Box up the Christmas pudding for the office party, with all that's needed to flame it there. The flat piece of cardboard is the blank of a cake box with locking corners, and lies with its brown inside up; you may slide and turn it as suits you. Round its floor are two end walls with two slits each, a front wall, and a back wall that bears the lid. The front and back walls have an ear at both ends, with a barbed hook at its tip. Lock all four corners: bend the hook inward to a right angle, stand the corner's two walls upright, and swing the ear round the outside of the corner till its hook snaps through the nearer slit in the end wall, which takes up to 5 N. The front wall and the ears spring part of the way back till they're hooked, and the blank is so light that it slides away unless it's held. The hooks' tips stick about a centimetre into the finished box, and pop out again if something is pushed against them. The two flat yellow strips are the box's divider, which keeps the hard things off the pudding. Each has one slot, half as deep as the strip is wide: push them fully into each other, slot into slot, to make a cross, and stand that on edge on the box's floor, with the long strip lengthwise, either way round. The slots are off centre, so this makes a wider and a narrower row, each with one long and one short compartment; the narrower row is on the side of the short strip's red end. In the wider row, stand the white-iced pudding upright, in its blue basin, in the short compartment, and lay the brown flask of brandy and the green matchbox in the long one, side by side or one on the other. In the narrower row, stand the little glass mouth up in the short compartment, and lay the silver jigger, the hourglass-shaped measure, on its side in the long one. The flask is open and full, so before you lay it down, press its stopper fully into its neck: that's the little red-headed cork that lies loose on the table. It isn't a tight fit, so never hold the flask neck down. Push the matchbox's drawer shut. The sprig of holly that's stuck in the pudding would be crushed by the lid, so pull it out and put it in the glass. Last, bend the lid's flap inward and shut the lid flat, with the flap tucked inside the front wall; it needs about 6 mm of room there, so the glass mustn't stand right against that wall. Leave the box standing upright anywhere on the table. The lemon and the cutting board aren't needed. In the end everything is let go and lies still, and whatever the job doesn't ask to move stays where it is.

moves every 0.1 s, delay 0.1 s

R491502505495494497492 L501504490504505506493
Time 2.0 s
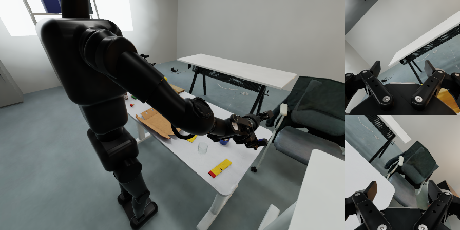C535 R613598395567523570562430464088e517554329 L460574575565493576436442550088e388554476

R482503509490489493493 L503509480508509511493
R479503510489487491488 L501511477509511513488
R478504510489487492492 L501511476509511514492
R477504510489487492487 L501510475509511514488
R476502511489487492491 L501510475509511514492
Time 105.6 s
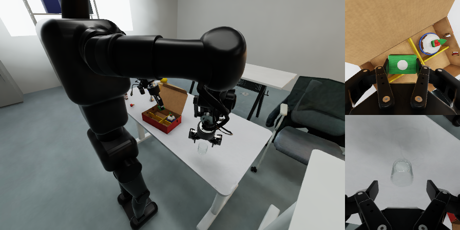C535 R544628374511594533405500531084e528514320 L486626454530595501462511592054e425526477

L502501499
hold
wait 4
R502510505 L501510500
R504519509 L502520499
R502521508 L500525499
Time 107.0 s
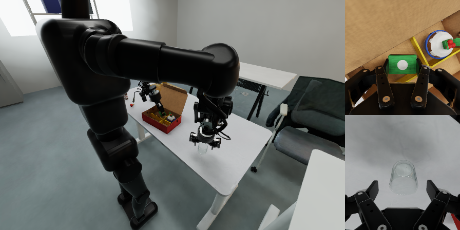C535 R546637377511594533405501531084e529522327 L487639454529596502462510592054e426536473

R499506502 L500507499
R499503501500499500460 L499506500
R500501500500499500460 L500507500
R499500500500500500460 L500508501
R499500499500500500460 L500508500
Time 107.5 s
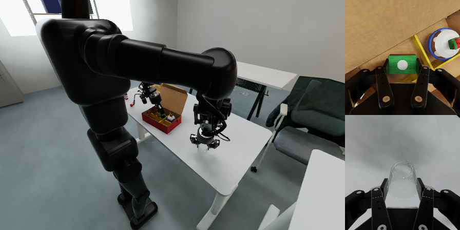C535 R546639378511594533405501531052e530524329 L487643454529596501462510592054e426539471

R499500499500500500460 L499506500e496509499
R499500499500500500460 L499503500e495507500
R499500499500500500460 L499502500
L500500503
L500500502
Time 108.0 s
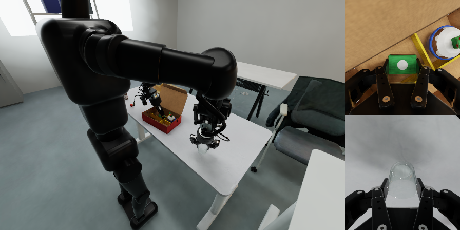C535 R546639378511594533405501531051e530523329 L487645453529596501462510592054e426542471

hold
hold
R500489500 L500500501500500499514
R500478500 L500500501500500499508
R499470505 L499500500500500500506
R497468508501501500490
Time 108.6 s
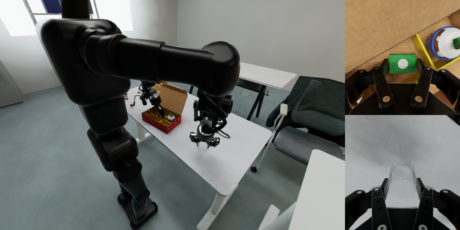C535 R545634378511594532405501531051e529520327 L487645454530596502462510592062e425541471

R489469515 L500481500
R484471520 L500462500
R478476525501500501490 L502458504501500497500
R478481526 L499463506502500496500
R481486522 L498472505502499497500
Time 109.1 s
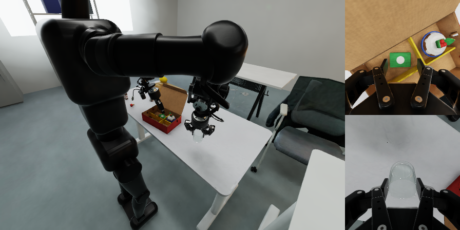C535 R537621385511594532405500533051e529512324 L487632454531595502462510592062e423534476

R480489521501500501490 L492480515504499494500
R479489522 L484485524505500491500
R477489523 L477488529505499492500e474479518
R477491522 L476492529504498494500e477479514
R477492523 L479492531504499494500
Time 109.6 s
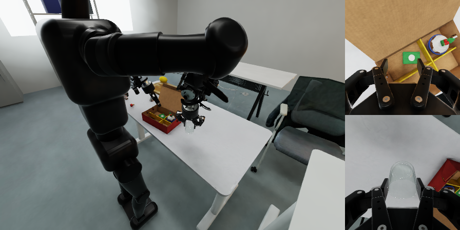C535 R528616394511594532406499534051e530512329 L481624461541591508463509592062e414527483

R477492524 L478494532504499494500
R485494516 L484497521502499497500
R485495515501500501490 L484500520502499497500
R481495518 L482499525503500495500e481490505
R476494523 L475501531503499496500e477489505
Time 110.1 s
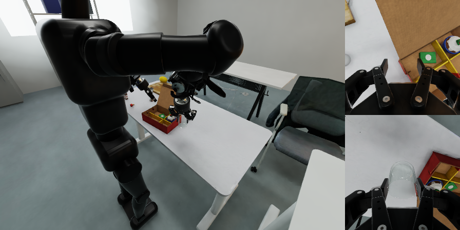C535 R518613403510594532406498535051e531513337 L471621475550585514463507593062e402522488

R484496515 L487498521502499497500
R485496516e498491526 L486499521502498497500
R481496519e496489534 L482501526503499496500
R478494525501499499490 L476503532503499496500
R486497516 L485502522502499497500
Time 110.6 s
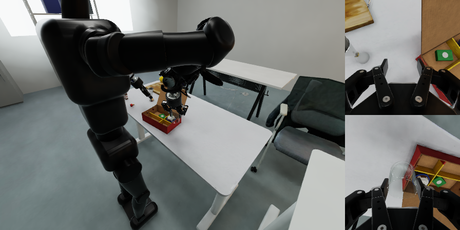C535 R508611412510594533406498535051e530511350 L463621486557581518463505593062e392519489

R485499515 L484503523502498497500
R482500519500501500490e490491533 L483503527503499495500
R476500523e487489540 L477505534504499496500
R488498517 L485503521502499498500
R488502514 L487505523503499496500
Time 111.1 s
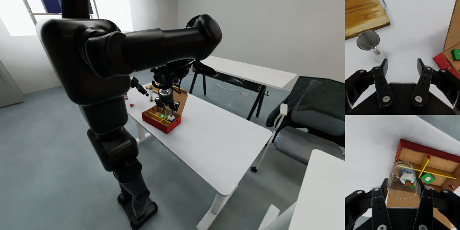C535 R499611420510594533407497536051e526510364 L455622499562575522463504593062e384519489

R487505515500501501490e488497525 L488506526504499494500
R483506515e485494528 L483508528504498496500
R489503514 L487507521503500496500
R492507510 L494508517503500496500
R496510506 L501509512502499496500
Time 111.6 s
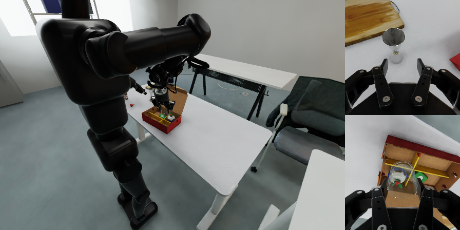C535 R493614425509594532407496536051e521509373 L450624509568569526462502593062e381523488

R497511503e488496516 L505508506501500497500
R497509503e486491518 L504507505502500498500
R500505505 L504506505502500498500
R499505504 L503506504501500498500
R498506503 L503505504501500498500e498511497
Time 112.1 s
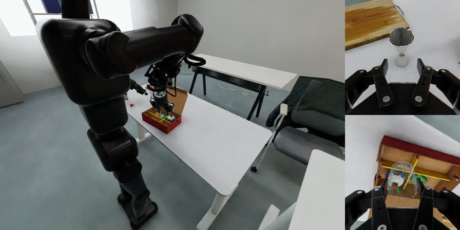C535 R492618427509594532407497536051e516509379 L451628514571564529462500592062e382529487

R497507503e491498510 L503505505501500498500
R498505503e490496511 L501505503
R500501503 L500503501
R500499503
R500499502
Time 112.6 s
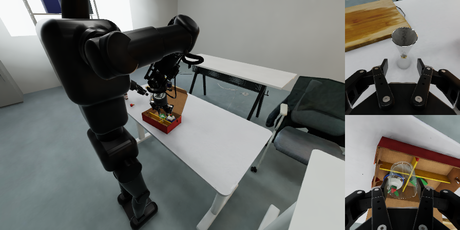C535 R491621427509594532407497536051e514510382 L452630516573562530462500593062e383532486

R500499502
R500499502
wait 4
R499510501500501500490 L508505502
R499519502 L516511504
R499524500 L517512503
R499522499 L512510501
R499516498 L507507501
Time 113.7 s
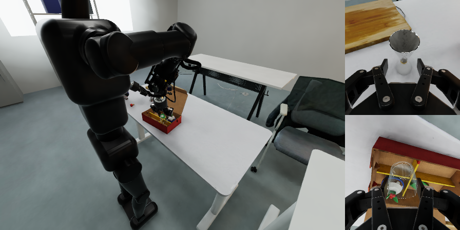C535 R491627429510594533407497537051e513515384 L457633518573562530462500592062e386536486

R499513499 L506507501
R500512500 L507507502
R499511500 L507506502
R499508500 L504504501
R500507500 L501502500500500500460
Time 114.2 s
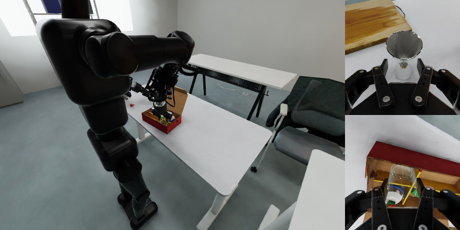C535 R491633429509594533407497537051e512520385 L460635519573562530462500592062e389540484

R500507500e503510496 L500502499500500500460
R499508500e503511496 L500501500500500500460
R500508499 L500500500500500500470
R501506499 L500500500500500500478
R500503499 L500500500500500500478
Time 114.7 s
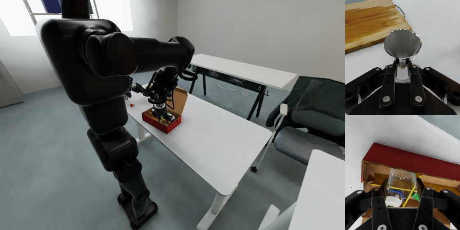C535 R491636429509594533407496537051e512524384 L460636519573562530462500593022e390540484

L500500500500500500478
hold
hold
R500501500500500500514 L500486500
R500500500500500501507 L500472500
R500500500500500500505 L499470502502503501490
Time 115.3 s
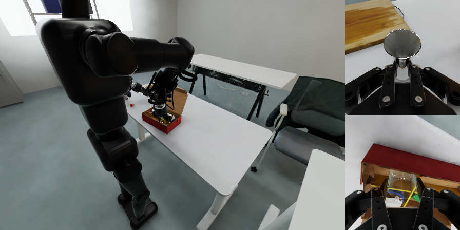C535 R491637429509594533407496537052e512525384 L461635518573562529462501592022e389539485

L498475502504507502490
R500492500 L497483498507512503490
R500483500 L497487496509516504490
R501479501501498500500 L497489493509517504490
R501479501501496500500 L498488493509516503490
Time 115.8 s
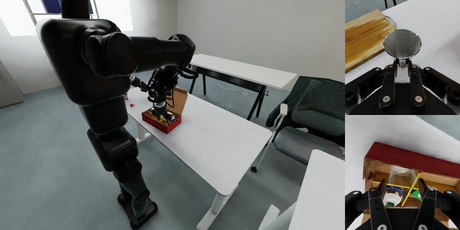C535 R491633429509594533407496536059e513521384 L460624516575563521482489598022e386527488

R504482504502490500500 L497489490509516503490
R507485508503484499500 L497489489510516503490
R514489510503482498493 L498489488510516502490
R516492514503482498493 L499489486510516502490
R520494517503483497494e508498491 L498489485511516502490e492490500
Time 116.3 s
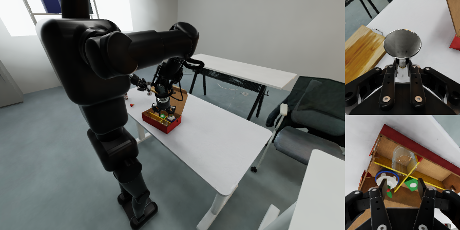C535 R493626432501593538401496511055e515513382 L458619510575565509513472595022e385521489

R520495517503483498500e508502490 L499489485510515501490e492491500
R513497510502491500500 L498494493506508500490
R512497508501493499500 L499495492505507501490
R510497509501489499500 L499495488507509501490
R512496511502490498500 L499494489507509500490
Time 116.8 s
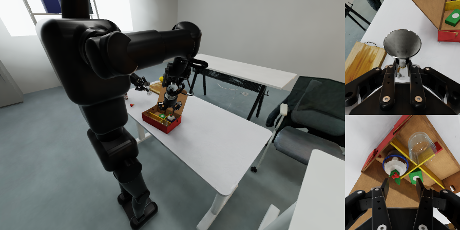C535 R499624438493591540401498488051e517513380 L458616504575566503531461586022e384518489

R507498506501494499500e504504495 L499496494504506500490
R503499502e506505493 L499497496503504500490
L499497494504505500490
L499497493504506501490
L499497494504505501490
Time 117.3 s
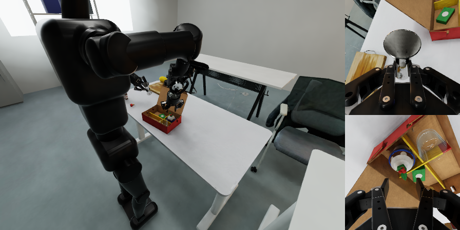C535 R502623441491591541402500478051e518514378 L458614499575566499542453577022e383515489

L499497494504505500490
L499498494503505500490
Re503504496 L499499498
Re503504496
hold
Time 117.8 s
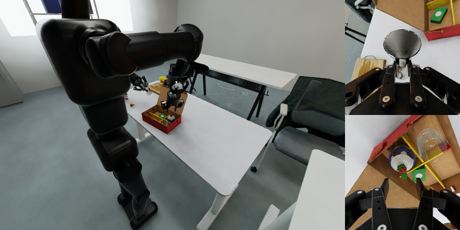C535 R502623441491591541402500478051e518515378 L458613497575567497548450572022e383514489

hold
hold
hold
hold
hold
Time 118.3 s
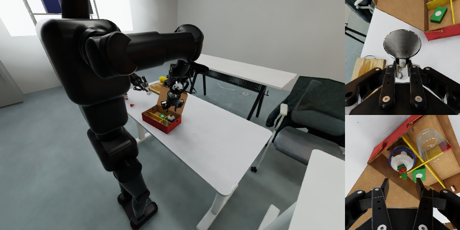C535 R502623441491591541402500478051e518515377 L458613497574567497548449572022e383514489

hold
R500506501
R500510501
R497511500
R497507499
R498506500
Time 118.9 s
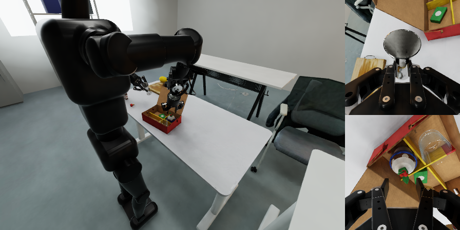C535 R502626441491591541402500479051e518518378 L458613497574567497548449572022e383514489

R499507500e502510496
R498508500e503512496
R498508499
R499507500
R498504500500500500495
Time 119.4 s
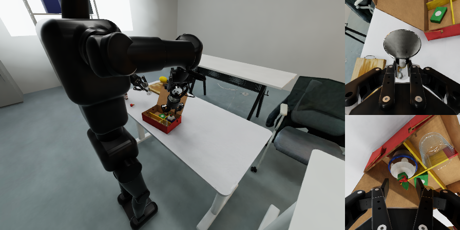C535 R502629441491591541402500479051e519521377 L458613497574567497548449572022e383514489

R498502500500500500495
R498501500500500500490
R498500500500499501490
R498500500500499501490
R499500500500500500490
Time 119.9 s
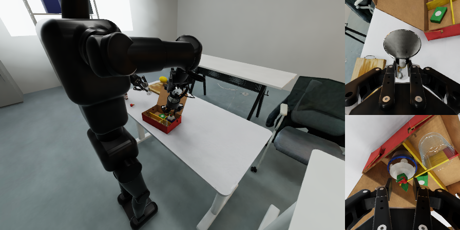C535 R502630441491591541402500478038e518522377 L458613497574567497548449572022e383514489

R500500500500500500490
R498500500500500500490
R498500500500500500490
R499500500500500500490
R500500500500500500490
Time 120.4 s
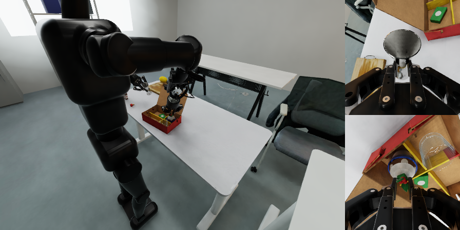C535 R502630441491591541402500479022e518522377 L458613497574567497548449572022e383514489

R500500500500500500490
R500500500500500500495
R500500500500500500495
R500500500500500500495
R500500500500500500505
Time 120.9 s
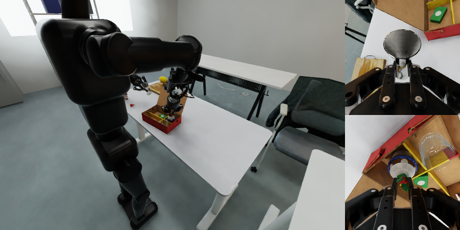C535 R502630441491591541402500479021e518522377 L458613497574567497548449572022e383514489

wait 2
R500492500 L501497491505506500490
R500483499 L501494482510513500490
R501479500 L502492478511515499490
R501479500 L501493479511515499490
R492486492 L501494479511515499490
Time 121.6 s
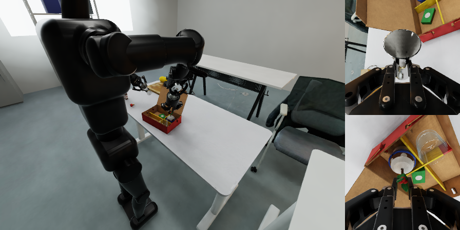C535 R501624441491591541402500479021e520518376 L458611490574567493559440554022e383512489

R484492483e507495488 L502494479511515498490
R477497477e508499487 L503495478510515498490
R477500476 L503496479510514498490
R484500485 L502497487506509499490
R490505490 L502498485506510499490
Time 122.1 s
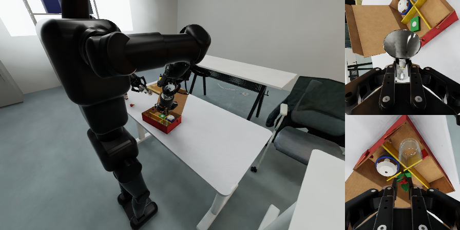C535 R492621432491591541402500478021e522516372 L459608480573567487568431525022e383509489

R493509492 L503498481509514498490
R493508492 L503498485506509499490
R497510497 L503498488505507499490
R500513500 L503499486506510498490
R500513499 L503499486506510498490
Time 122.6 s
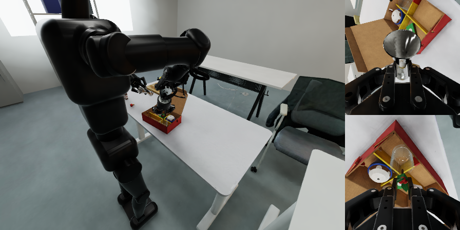C535 R490625430491591542402500479021e522518372 L460607473572567482569428503022e385508489

R500508499 L502499492504506499490e499501500
R501507500 L502499493503505500490e498501500
R501507500 L501500493503505499490
R500508499 L501500492503505499490
R500508500 L501500491504505499490
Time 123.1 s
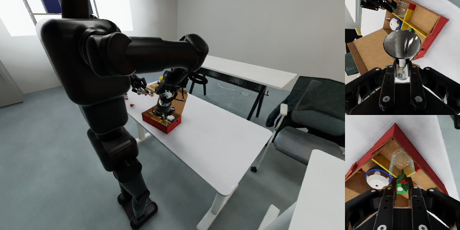C535 R489629429491591541402500479021e521522373 L461607469571568479567427490022e385508489

R501508500 L502500491504506499490
R501506500 L502500492502505499490
R501503500e502506496 L501500496
Re502504496
R502501500
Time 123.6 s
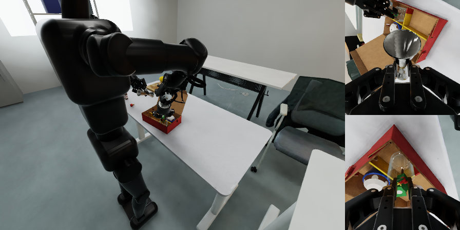C535 R489632429490591541402500478021e521524373 L461607466570568477565426482022e386508489

R502501500
R502501500
hold
hold
R501500500500500500519 L502500492505507499490
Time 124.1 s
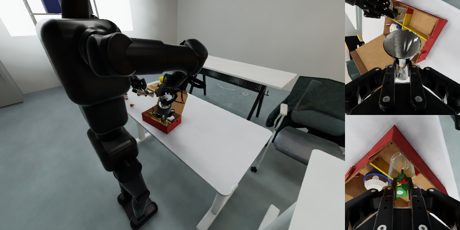C535 R489632429491591541402500479021e521525373 L461607466570568477565426482022e387508489

R501500500500500500519 L504500484509514498490
R500500500500500500513 L506500479510516497490
L506500480510516497490
L505500481509516497490
L506500482509516497490
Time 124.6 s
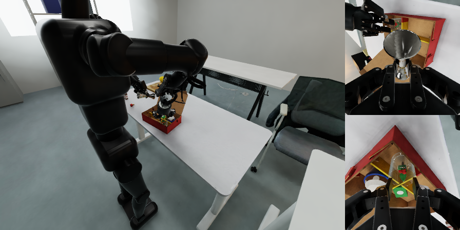C535 R490632429491591541402500479039e521525372 L463607459567569472556429458022e391508489

R500489500 L505502483509517497490
R500478500 L506502483509517497490
R501469501502499501500 L506503486510516497490
R502466502504499502500 L507503486510517497490
R507465503505500502500e510480478 L506503488508516498490
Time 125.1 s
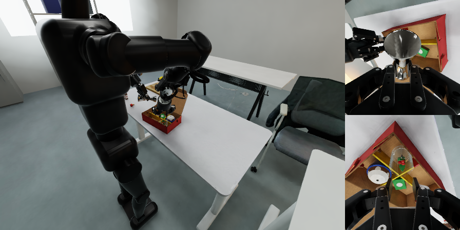C535 R489623429489590542402499478039e523519370 L466608450560571464533437430022e400507488

R510464504506500503500 L506503490507514498490
R510471503505500503500 L504502493506511498490e508501498
R512472504505499503500 L504503494506511499490e508501498
R513469506506499503500 L505504493506512499490
R514473506505500502500 L505503494505510498490
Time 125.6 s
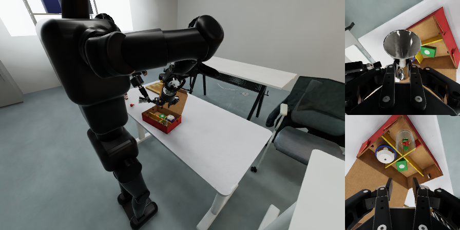C535 R494608431484585550403495476039e527509360 L468610445553574459512445417022e407507486

R514473506505500502500 L505502494505511498490
R516470506505500502500 L505503494507513499490
R516473506505500502500 L504503495506511499490
R517473506505500502500 L504504495505511499490
R518470506505500502500 L504505496506513499490
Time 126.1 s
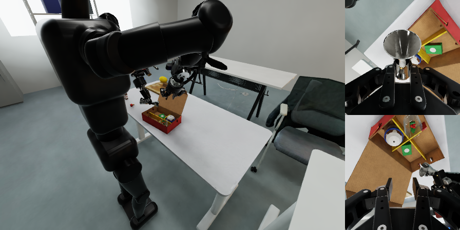C535 R500594434479580556404492475039e528503351 L470611442546577456493454412022e414506484

R516473507505500501500 L504504496505511499490
R515473506505500502500 L504504497505511499490
R514472505505499503500 L503505498506512500490
R515474506505500502500 L504504498506511500490
R509485504 L502502498503506500490
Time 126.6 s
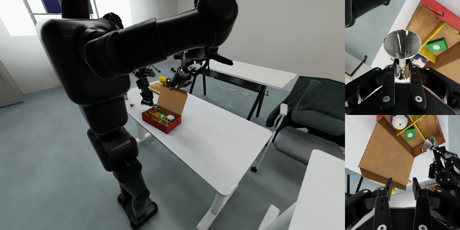C535 R506581436474574562404490472039e528499345 L472613441538581455475462411022e420506481

R504494502 L502504499504509500490
R501498500 L503507500507515500490
L505507499508518500490
L504507499508518500490
L503509500506511500490
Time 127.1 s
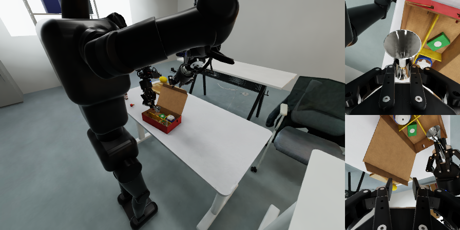C535 R509578437474573564404490473039e528498343 L473616440527586456453472417022e427506476

L502510500504505500490
L500510500503502500490
L500508500502502500490e500507501
L500508500502502501490e499508502
L500508501502501500490
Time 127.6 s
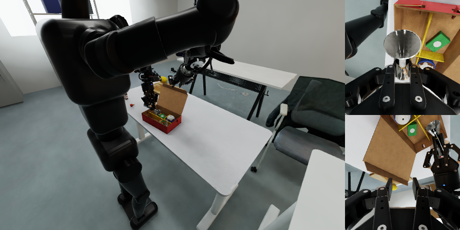C535 R509577437474573564404490473039e528498343 L473621439522589459445477420022e431508474

L500507501502501500490
L500504500
L501502501
hold
hold
